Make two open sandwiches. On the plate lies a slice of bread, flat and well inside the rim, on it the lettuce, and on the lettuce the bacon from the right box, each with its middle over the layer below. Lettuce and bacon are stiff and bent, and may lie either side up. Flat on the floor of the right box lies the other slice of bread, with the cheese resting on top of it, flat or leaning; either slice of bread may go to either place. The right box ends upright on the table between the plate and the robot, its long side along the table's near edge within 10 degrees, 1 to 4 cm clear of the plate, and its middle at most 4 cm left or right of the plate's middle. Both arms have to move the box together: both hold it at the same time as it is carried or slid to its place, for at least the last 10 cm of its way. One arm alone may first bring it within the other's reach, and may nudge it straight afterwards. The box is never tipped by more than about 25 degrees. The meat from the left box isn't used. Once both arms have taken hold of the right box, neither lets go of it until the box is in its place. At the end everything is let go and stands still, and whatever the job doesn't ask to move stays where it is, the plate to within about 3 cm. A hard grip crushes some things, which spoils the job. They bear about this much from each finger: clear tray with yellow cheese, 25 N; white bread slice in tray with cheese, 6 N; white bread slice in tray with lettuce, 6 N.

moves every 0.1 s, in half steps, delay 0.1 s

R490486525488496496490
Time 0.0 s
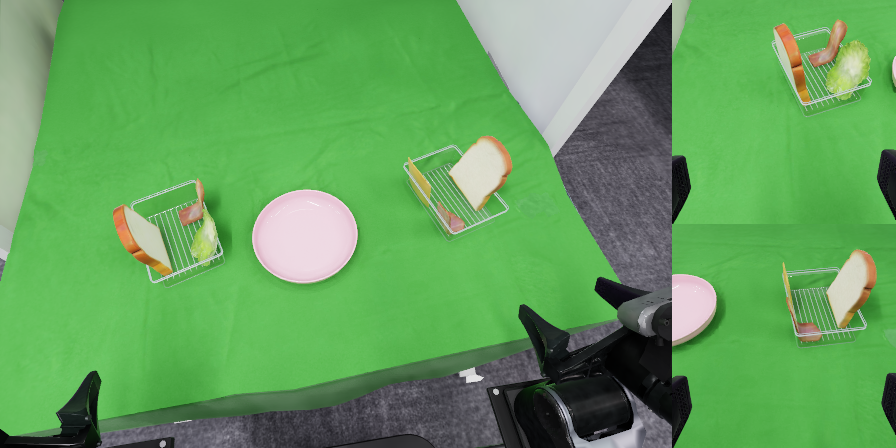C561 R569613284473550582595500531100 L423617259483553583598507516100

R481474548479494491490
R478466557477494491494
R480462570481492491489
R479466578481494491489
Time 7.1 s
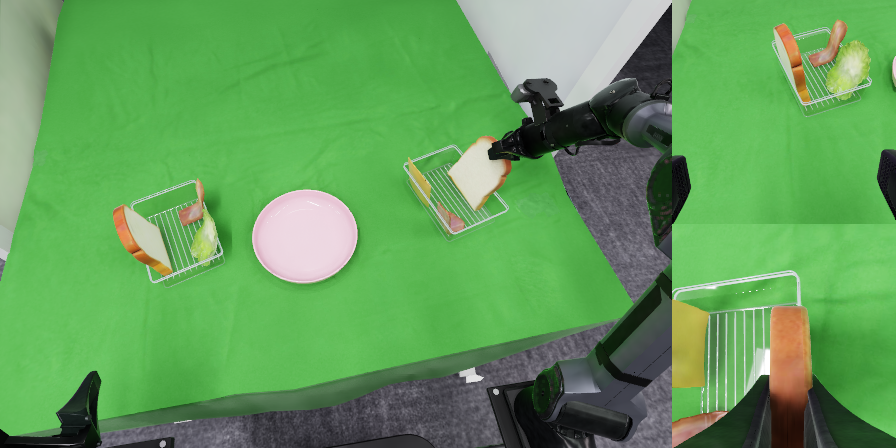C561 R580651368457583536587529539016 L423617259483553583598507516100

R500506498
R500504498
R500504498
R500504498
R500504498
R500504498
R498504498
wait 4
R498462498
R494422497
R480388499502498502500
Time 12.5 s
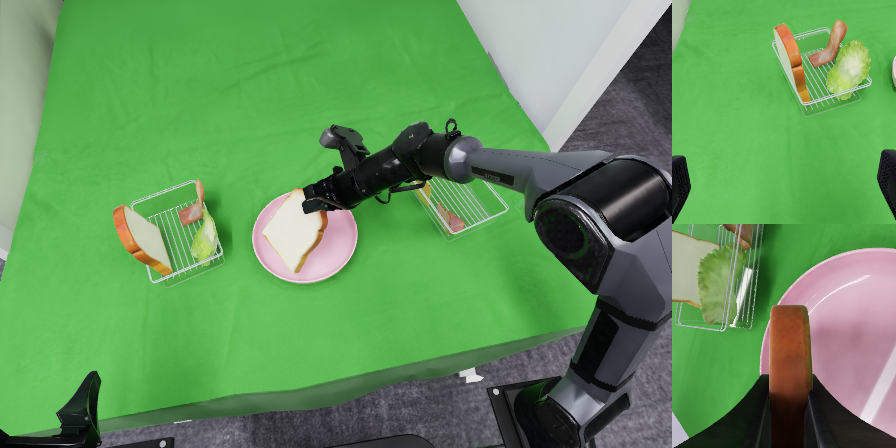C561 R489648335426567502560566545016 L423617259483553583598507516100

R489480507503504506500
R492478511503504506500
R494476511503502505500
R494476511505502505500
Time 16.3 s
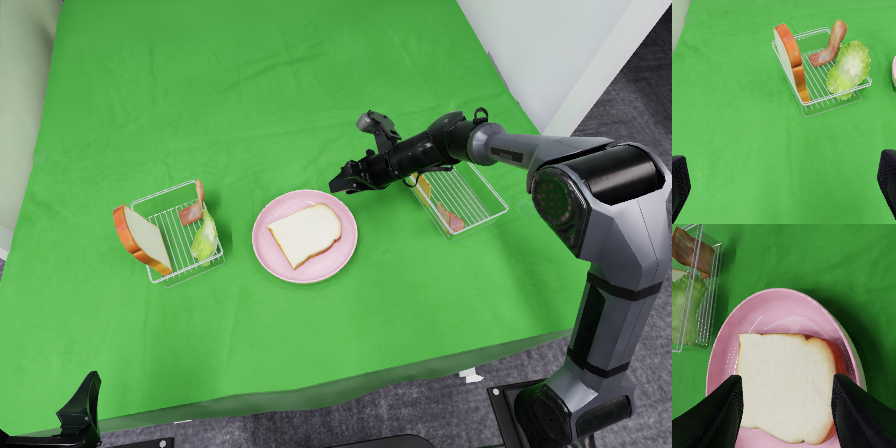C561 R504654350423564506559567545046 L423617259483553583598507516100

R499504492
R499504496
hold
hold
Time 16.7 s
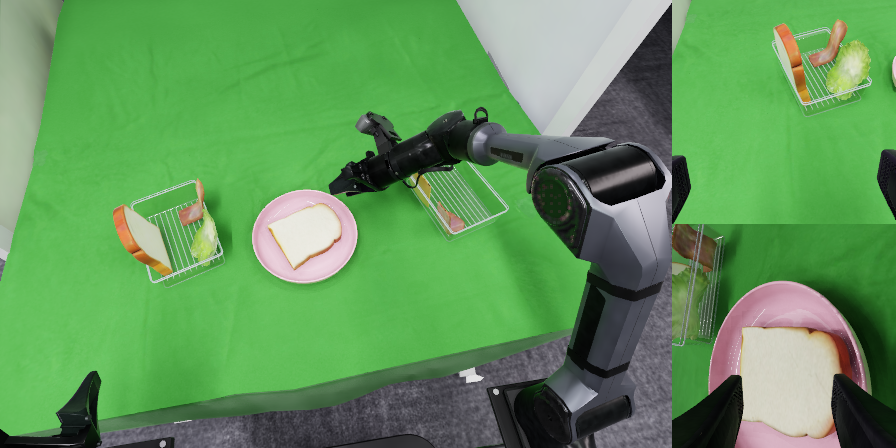C561 R504654349423564504559567545046 L423617259483553583598507516100

hold
hold
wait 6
R521498495504502488500 L500486526491498491488
R540496491505504477500 L501472551480494483488
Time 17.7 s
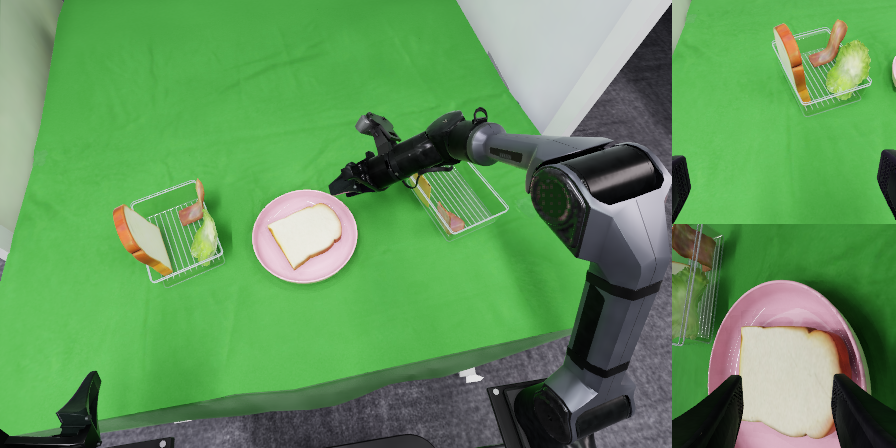C561 R504654348424565503559567545046 L423617259483555582598507516094

R546494490506504473500 L500462559480494481493
R549492493508506471500 L504460569483492479486
R552492491508506469500 L505468577483496475487
R537494493507506479500 L510476560488496484494
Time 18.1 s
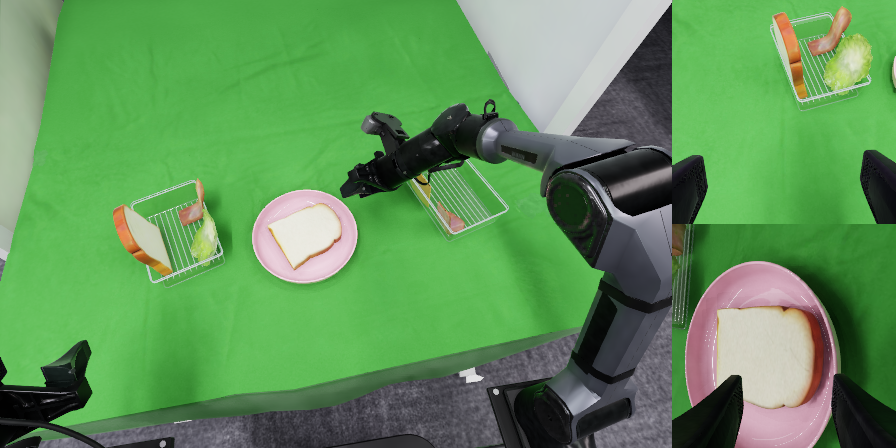C561 R512653347435576506570556546046 L422613269485568572598499521076

R535494493507506479500 L512478560490496486500
R537494493507504479495 L513486568486492488488
R546492492508506473495 L510488586483486490488
R549492493508506471500 L511492594483486490494
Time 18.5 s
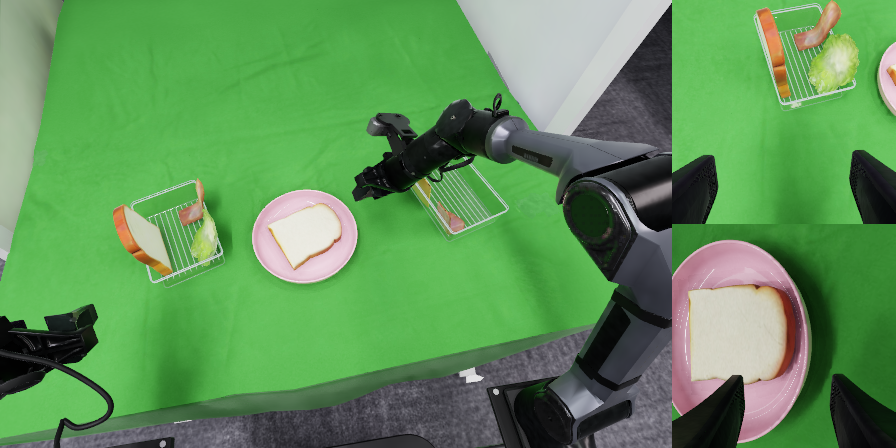C561 R518653345445583508576546546042 L424611279489576565597494523064

R537492495507504479500 L512494570489492490500
R537494495507504479500 L515504567489494490490
R540494491507504477500 L520512571487494490490
R544492490508506475500 L527518584485492490495
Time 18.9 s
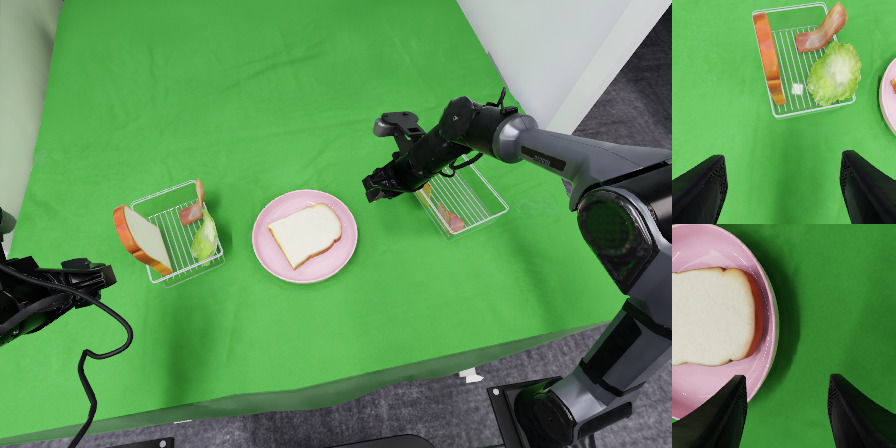C561 R524652344457589511582534546042 L425613290490582557596493528055

R535492493507504481500 L525514566489494490500
R538492491507504481495 L525518564491494493490
R540492489507502477495 L529526567489494494490
R546492486508504473500 L534534575487492494495
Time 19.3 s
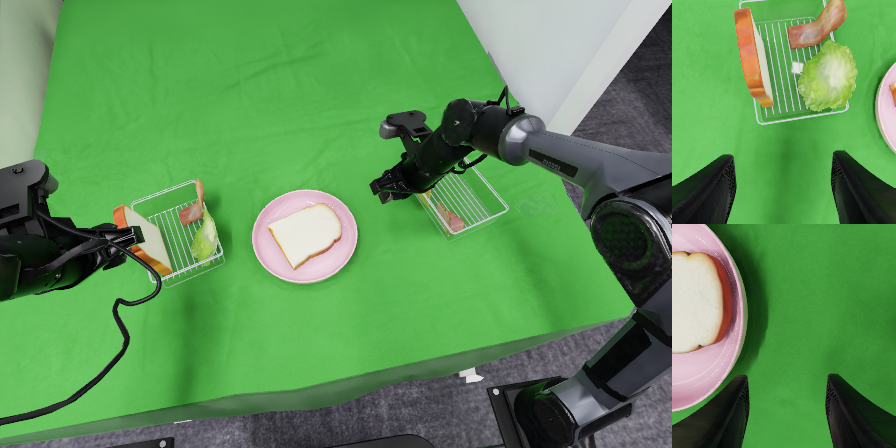C561 R530651343468594515586522545037 L429618300491587548594492532045

R536492489505504478500 L524526560493494495500
R538492489505504478500 L525532556492494497494
R540492487505502477500 L528538558492494497494
R546492486506502475500 L535546565488494496500
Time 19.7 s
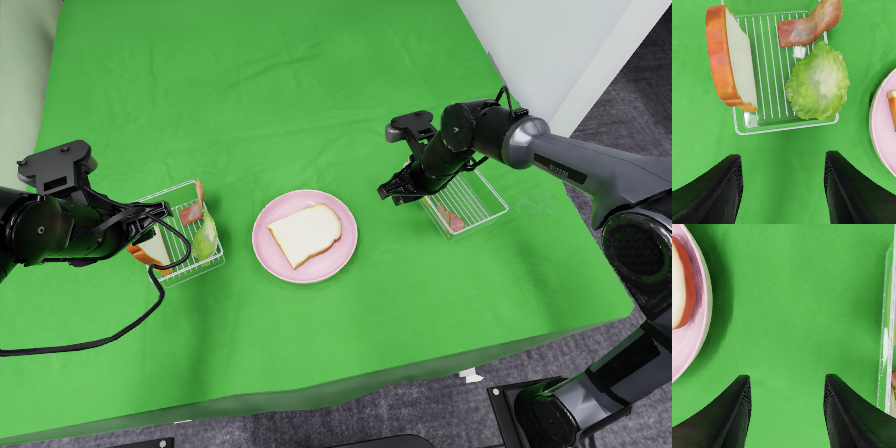C561 R536650342481597517589510544037 L433625309491591541593493536040

R538492489505504480500 L527536552492496499500
R538492489505504480500 L528538548492496499500
R540492487507504477500 L532546549492494499500
R544492486508502475500 L535554553492494499500
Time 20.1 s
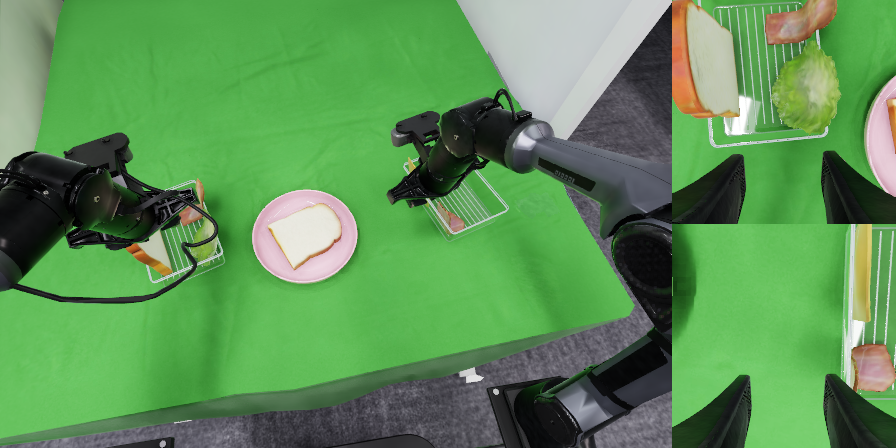C561 R542649340493598520590498543037 L437633317491594534592495539039

R536492489505502478500 L530544545494496499500
R532492490504502482500 L527538538494496499500
R527492492504502484500 L524534532
R525494491504502486500 L522532529496496499500
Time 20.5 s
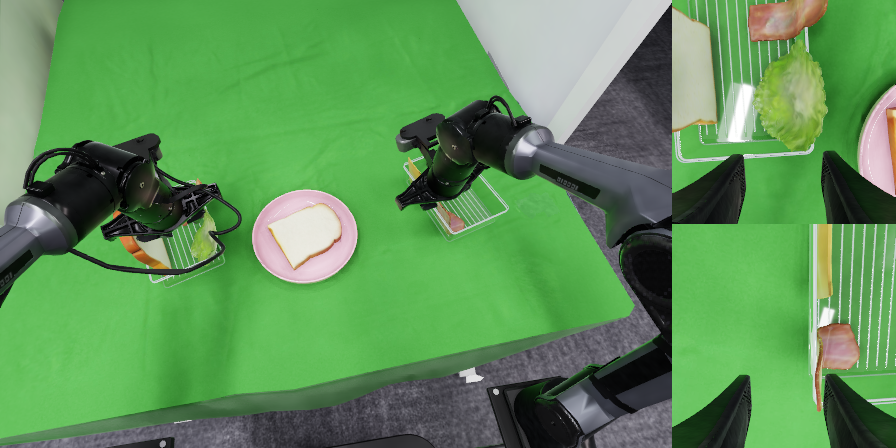C561 R548648339505598522590486542037 L441641322490595529591497542039

R523494491504502488500 L519528525
R519494493503502490500 L517520523498498502500
R515494492503500492500 L516514518
R513496494503500492500 L514512516
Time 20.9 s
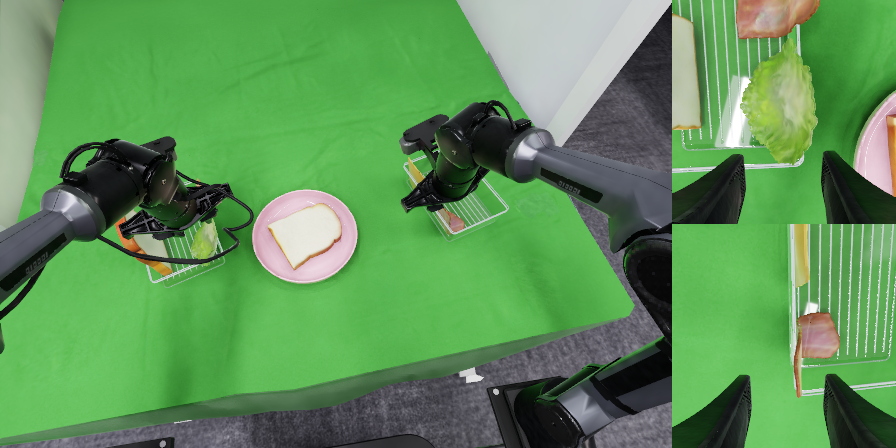C561 R551647339511597523589481541037 L443645325489596526590498543039

R513496494503500492500 L512512514500500500500
R513496494503500494500 L512512516
R513496494503500494500 L514512518500498500500
R509496493 L512508514
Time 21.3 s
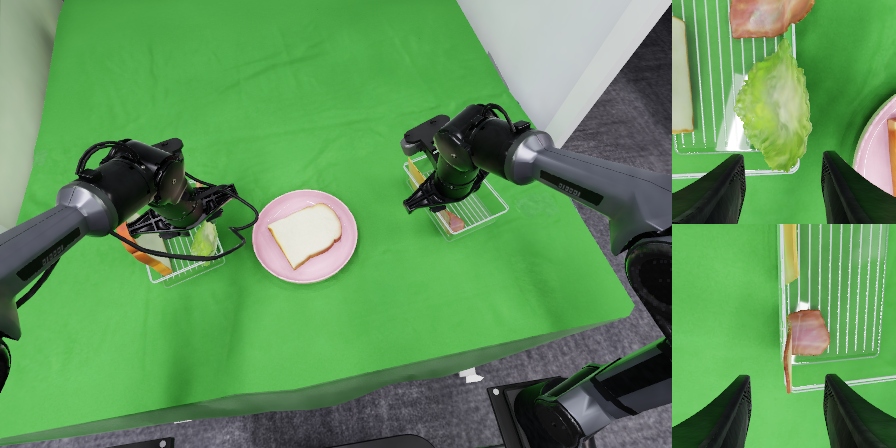C561 R552647338513596524588478541037 L444648326489596525590499543039

R507498495 L511502512
R505498497 L507498507
R503498496 L505498507
R503498496 L505498507
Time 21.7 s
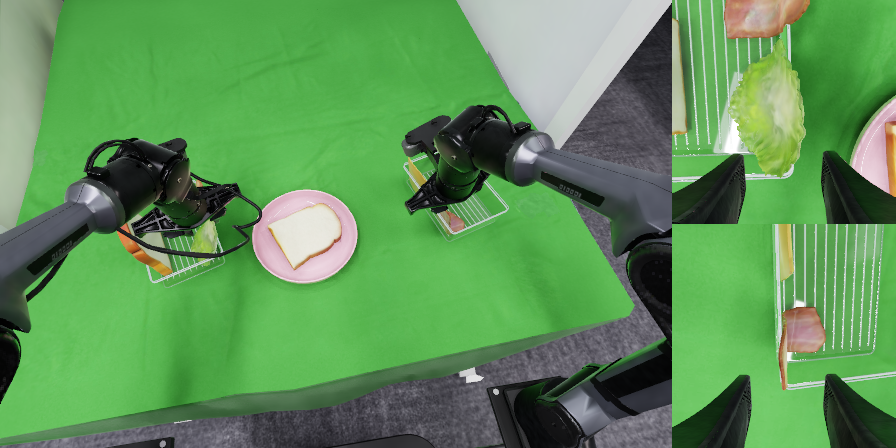C561 R552647338514596524588477541037 L445649327489596525590499544039

R503498496 L505498507
R503498496 L505498505
L504498503
hold
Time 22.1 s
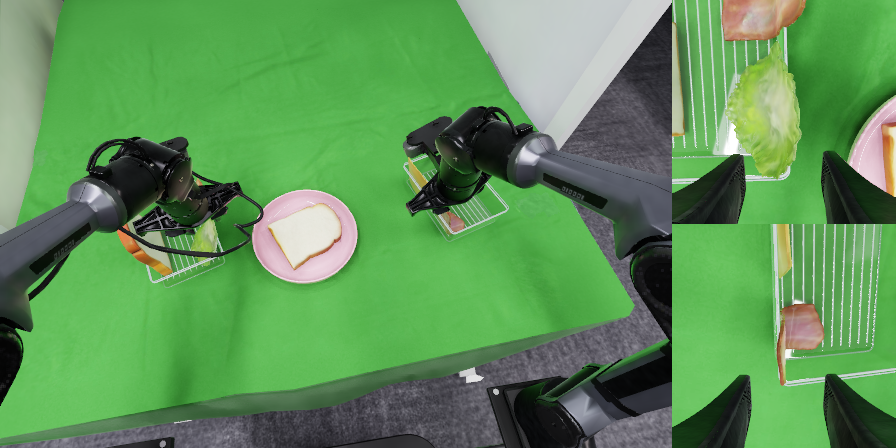C561 R553647338515596524588476541037 L445648327489596525590499544039

hold
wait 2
R499514506 L500512514
R499530510500498500500 L502522527
R500542514502498500495 L500532528
